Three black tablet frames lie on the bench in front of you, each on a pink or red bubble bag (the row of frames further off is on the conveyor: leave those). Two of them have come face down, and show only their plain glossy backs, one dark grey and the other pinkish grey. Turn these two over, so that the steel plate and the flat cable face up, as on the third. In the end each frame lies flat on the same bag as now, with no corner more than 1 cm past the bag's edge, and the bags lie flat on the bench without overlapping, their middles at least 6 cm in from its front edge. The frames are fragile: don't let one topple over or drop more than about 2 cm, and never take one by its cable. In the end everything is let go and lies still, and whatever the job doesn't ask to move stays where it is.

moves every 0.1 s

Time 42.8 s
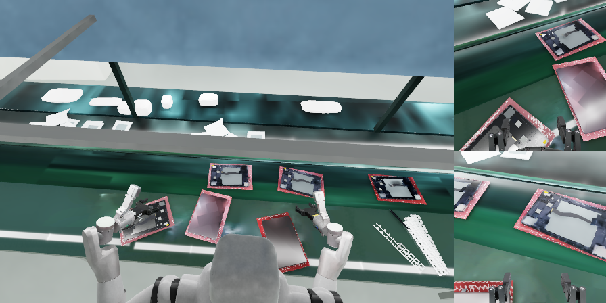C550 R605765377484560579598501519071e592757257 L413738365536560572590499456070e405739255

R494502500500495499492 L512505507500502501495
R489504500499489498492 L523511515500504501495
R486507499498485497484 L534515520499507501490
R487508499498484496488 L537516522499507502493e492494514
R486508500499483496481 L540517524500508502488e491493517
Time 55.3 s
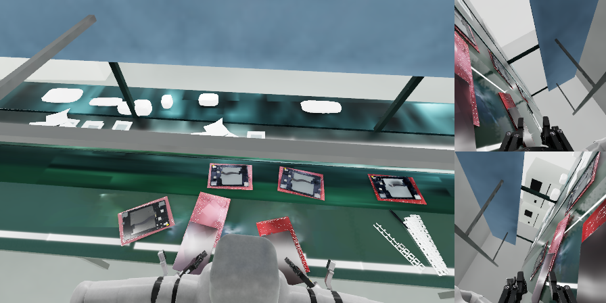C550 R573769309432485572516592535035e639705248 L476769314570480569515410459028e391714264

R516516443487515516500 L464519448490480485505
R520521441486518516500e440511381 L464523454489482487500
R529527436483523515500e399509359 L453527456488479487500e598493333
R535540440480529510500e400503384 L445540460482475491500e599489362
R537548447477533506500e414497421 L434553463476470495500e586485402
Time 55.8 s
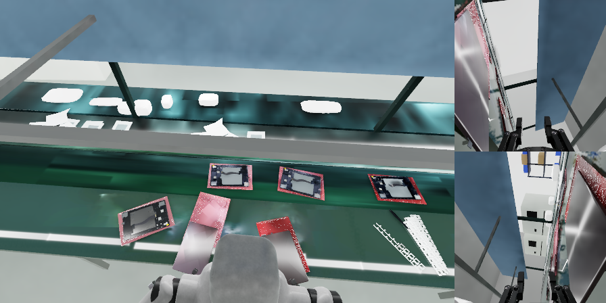C550 R579780288457488589500599513034e615712210 L463779298544480588499402479032e411720222

R519546471480529501500 L449558478472473499500e556486448
R502538499485523498500 L480548503476481500500
R499519505493513499500 L495521510489491500500
R499503502499504501500 L499503504498497500500
R503499502
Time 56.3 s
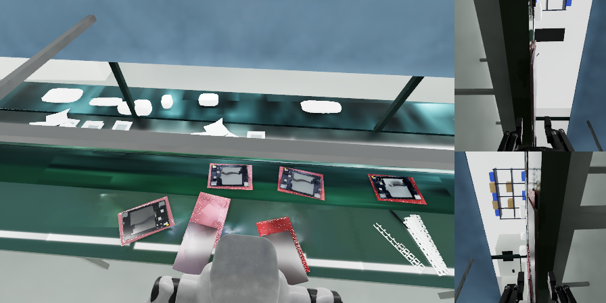C550 R581793284481506598501600494034e599712200 L454794296523505597501400505032e425716210

R503499502
R503499502
R503499502
R503499502
R502499501
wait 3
R498500511502500500493 L502499511505501499494
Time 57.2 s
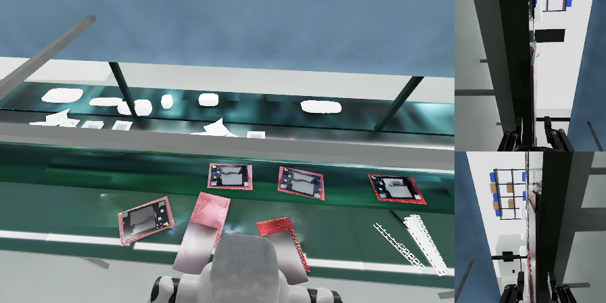C550 R582793285481505598501600495033e599713200 L454794297523504597501400504031e425717210

R496500522505500501493 L505499521509501498494
R495500525504500501488 L507500523507501498489
R494501522501500500491 L507501520502501499492
R495500515500500500486e492506499 L505501514500501500487e507506499
R496499509501500500491e491504498 L504499509500501500490e508503497
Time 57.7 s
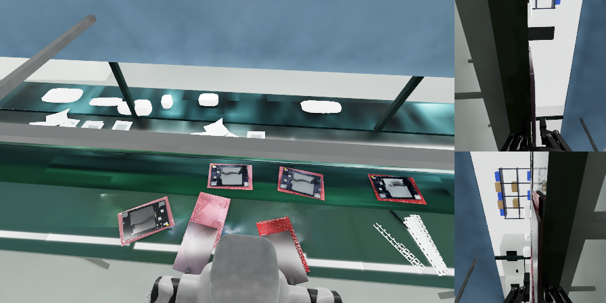C550 R580793294481501598501600499015e598718202 L457794306524498597500400498015e427724212

R500500504500501500483 L500499504500499500483
R499501502500500500487 L501499501501500500488
R499500500500500500495 L501500499500500499495
L501499500500500500496
R499501500500500500496 L501499500500500500495
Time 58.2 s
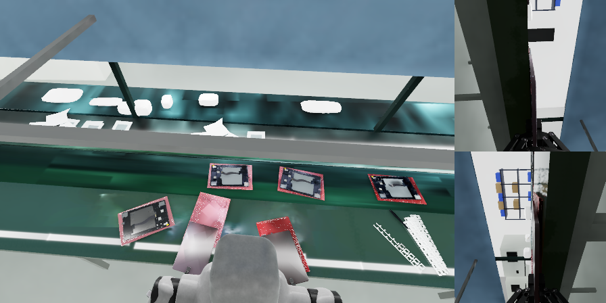C550 R580793295481501598501600499006e597718201 L457794306523497597500400498005e428724212

R499498500 L501497499
R499496500 L501495499
R500487499501500500495 L500486500
R500478499502500500495 L500478500
R500473499503500501496 L499474500
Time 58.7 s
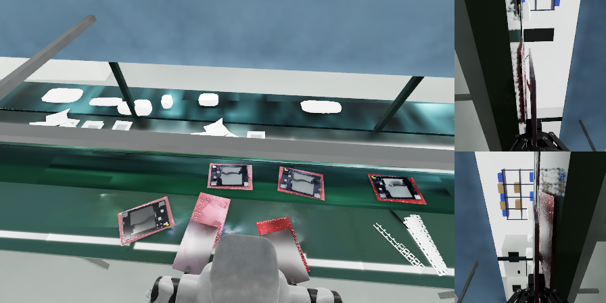C550 R579787295482500598500600500006e597715200 L457788306523498597500400498005e427720210

R500473499503500501496e497483492 L499473500
R501483499e495490494 L500483500e502486494
R500494499 L500493499e504495496
hold
hold
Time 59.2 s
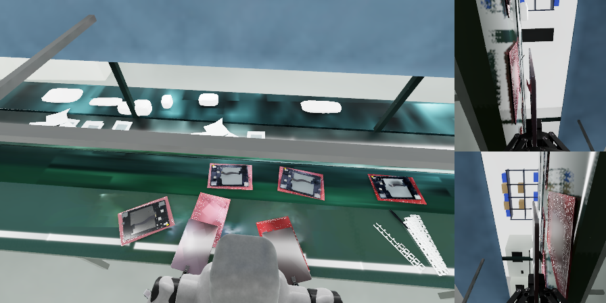C550 R580782295482498598500600502006e596710198 L457783306523498597500400498005e427714208

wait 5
R500489504500500499495 L501492503
R500480509 L502484506501501501495
R500475516501500492495 L503480512502501508495
R499475521501500486496 L504479516503502514495
R498473527503499478496 L506477522506502521495
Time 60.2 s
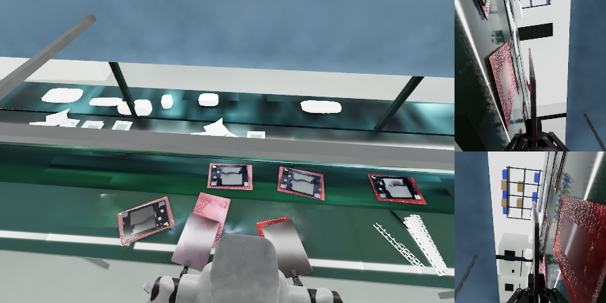C550 R579772303481499598516599504006e597705196 L459775312526498597514401494005e426711207

R499472531504499473495 L507477525508502526495
R500473535506500467495e490500496 L507477529511502531495
R499474537507500463495e487506497 L507478530512502536495e505507499
R502475537508501459495 L508479533514502540495e509512499
R501476536509500456496 L506480534516500542495
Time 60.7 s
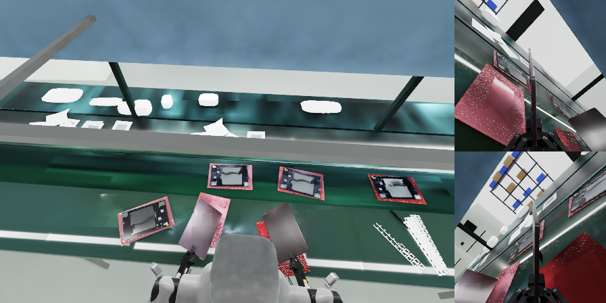C550 R577761320480504598574566513006e593707196 L464766326533498594570434474005e428714207

R501480532511499453495 L506482533518500545495
R502483528512499452495e480523502 L506485532519499546495
R503488521511499451495e473521500 L505489530518498548495
R506492515510500450495 L504491529518498549495
R506497506509499450495 L503495525516498549495
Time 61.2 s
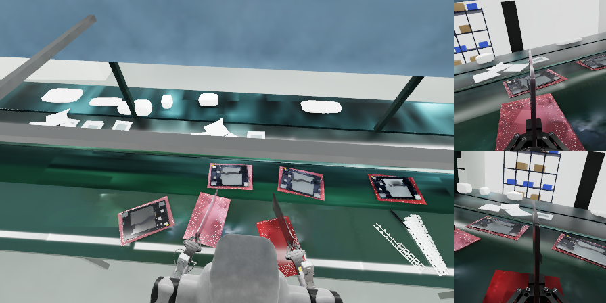C550 R576757329478507597594476523006e584714196 L469763339536502593591523465005e438725208

R506500500508498450495 L502497522514497549495
R506506493507497453495 L502501518513498546495
R506509487507497455496 L503503516512499545495
R506516482506497459495 L503508512510499541495e492508507
R506519479506497462495e493489495 L504508510509500537495e483506508
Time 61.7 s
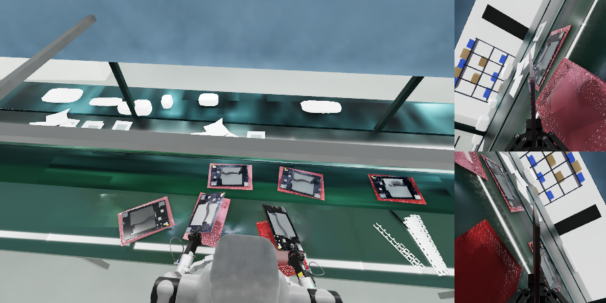C550 R578763324480514597540411521006e572714195 L470768347528512595539589477005e445732210

R506521478505497467496e505487495 L508512506507502533495
R502523477503495472496 L506515505506502528495
R502524479502496479495 L505516503504502521495e489507508
R503523482502498484495 L504516502503501516495e487506508
R502523487502499491495e515501501 L505517501502501509495
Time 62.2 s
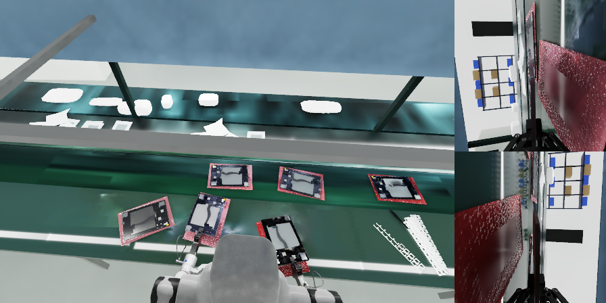C550 R580775314481518596497402518006e573711193 L471777348524518595498598482005e440734213

R501523491e519504503 L504517501501501503495
R498513496 L502509501
R499503500 L502501501
R500497501 L502497501
R500498501 L502497501
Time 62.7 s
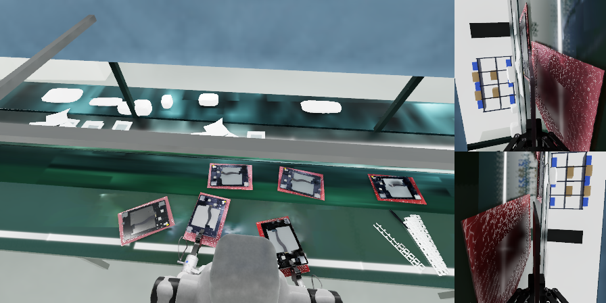C550 R580780312480518596496402518006e577712194 L472781348524519595495598482005e440736214

R500498501 L502497501
L502497501
hold
hold
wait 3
R501506499499498500495 L500506499
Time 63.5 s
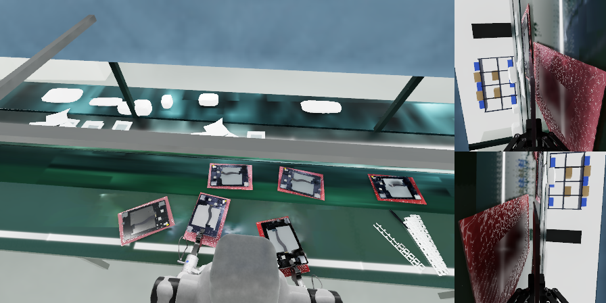C550 R580780312480517596497402517006e578713194 L472780348524517595496599483005e440736215

R502512498498496499496 L499512498501502500495
R502511499499497499495 L499512499
R501508500 L499509500
R500505500500500500514 L499504500499499500514
R500503498500500500509 L500502498498500500508
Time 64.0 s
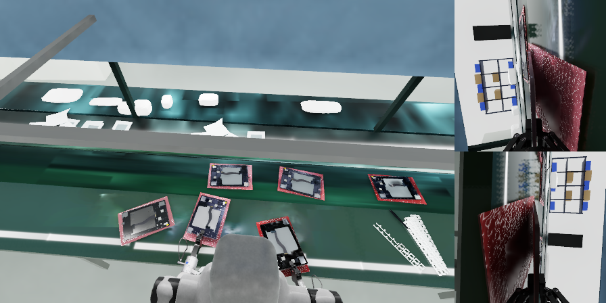C550 R580783311477518596496402517011e580714195 L472784348526517595495599484010e439737216

R500505496493500498513 L500505497492500501513
R500509496487499496506 L499509495486500503506
R501507495485500496510e503483494 L498506496485500504511
R501507494485500497507 L498505496486500504507e491496500
R500505493487499497509 L498504496488500503508e491497501
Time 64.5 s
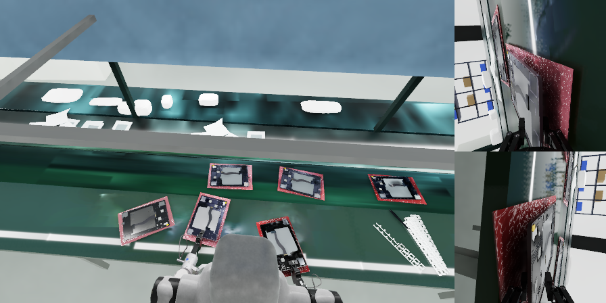C550 R581787310479539589491408538026e581709193 L471788346524540589489592462026e438735215

R501505493488499497506 L499504494488500503505
R502503491493500498500 L498502492493500501500
R502500490 L498500491
R503502486 L497502487
R504503485 L496502486
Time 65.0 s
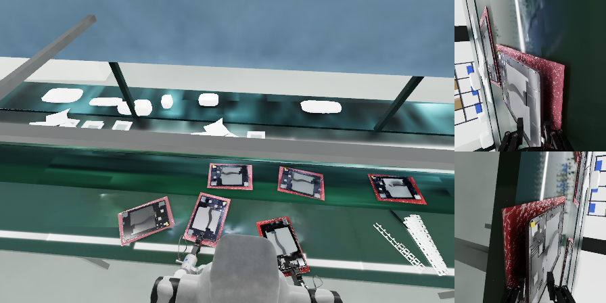C550 R581787306479546586489411544030e581704192 L470788342523546585488589455030e436732213

R507500483502500500508e492492497 L492499484503500500508
R510495482506500501508e492494498 L489495483507500498508
R516492482508501502517 L485493482507500498518
R519488484509500502514 L481489484508500498514
R512495489504500501509 L488495490504500499509
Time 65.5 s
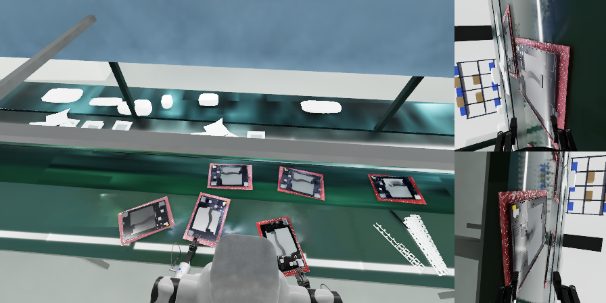C550 R587781300478532592492405531049e580702191 L465781336525532591492595469049e434723208

R505502494e497499499 L495505494
R500503497 L499504498
R501503498 L499504498
R500503498 L499503498
R500503498 L499503498
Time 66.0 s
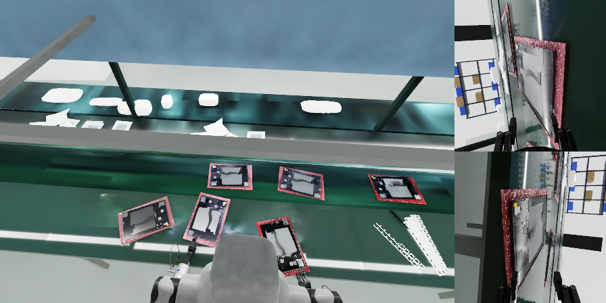C550 R587782299478532592493405531050e580701191 L464782336525532591492595469050e434722208

R501502498 L499502498
hold
hold
hold
hold
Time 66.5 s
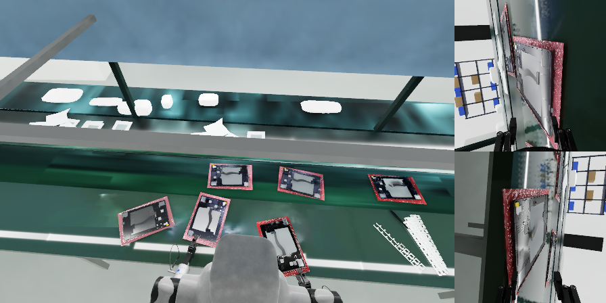C550 R588782299478532592492405531050e579701191 L464782335525533591492594468050e434722208

hold
hold
hold
hold
hold
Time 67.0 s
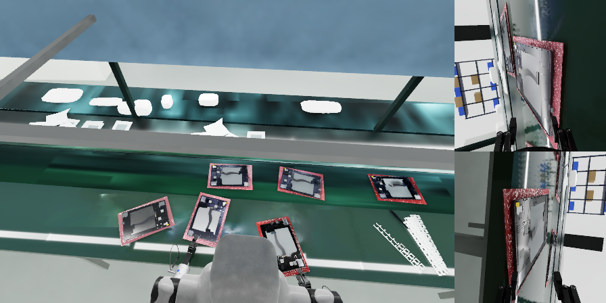C550 R588782299478532592492405532050e579701191 L464782335525533591492594468050e434721208

hold
hold
hold
hold
hold
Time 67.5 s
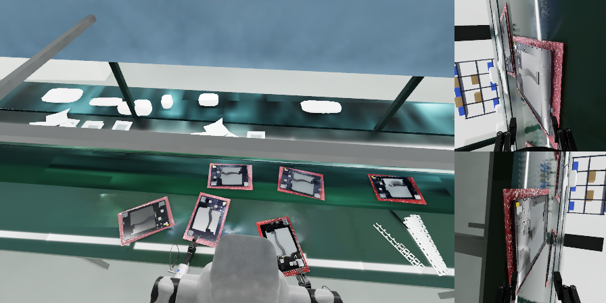C550 R588782299478532592492405532050e579701191 L464782335525533591492594468050e434721208

done
